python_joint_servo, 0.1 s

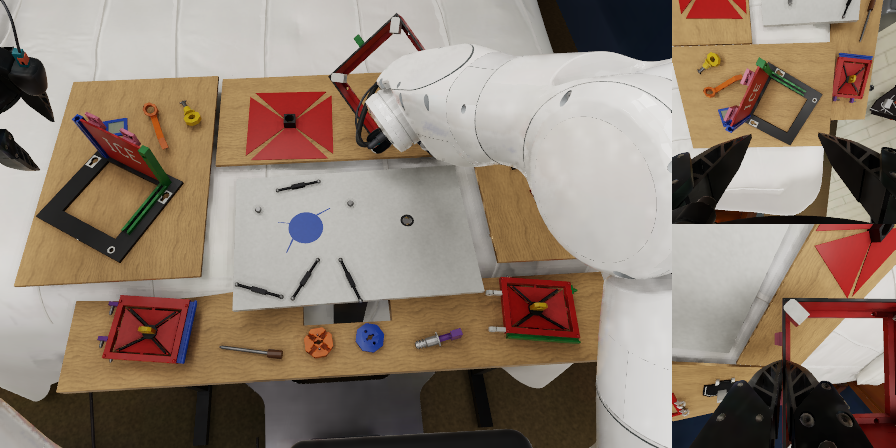R joints 46 -100 -78 -89 62 13 23, 577 -122 151, 54 -18 -82, 75 55 37, 3. L joints -45 -56 82 -53 -59 -13 -80, 478 447 249, 0 0 -100, -100 -2 0, 83. Camera 89 34 735, 44 -2 -90, -4 -100 0
right.servo_j([0.806, -1.752, -1.361, -1.555, 1.089, 0.231, 0.402])
right.gripper.move(0.003)
left.servo_j([-0.779, -0.976, 1.439, -0.922, -1.036, -0.229, -1.404])
left.gripper.move(0.083)

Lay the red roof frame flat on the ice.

right.servo_j([0.867, -1.805, -1.392, -1.715, 0.959, 0.279, 0.221])
right.gripper.move(0.000)
